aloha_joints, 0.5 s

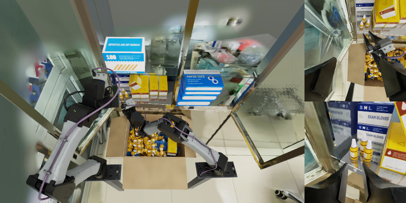R joints 60 152 94 68 34 -6, 409 204 76, 89 43 14, 43 -90 1, 28. L joints -21 59 74 -51 -18 -11, 277 250 308, 83 0 -56, -1 -100 -2, 87. Camera -176 44 958, 55 -2 -83, -2 -100 0
[-0.371, 1.034, 1.298, -0.884, -0.306, -0.187, 1.00, 1.048, 2.652, 1.641, 1.179, 0.594, -0.099, 0.33]

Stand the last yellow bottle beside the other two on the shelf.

[-0.371, 1.034, 1.298, -0.884, -0.306, -0.187, 1.00, 1.082, 2.533, 1.504, 1.225, 0.634, -0.119, 0.55]
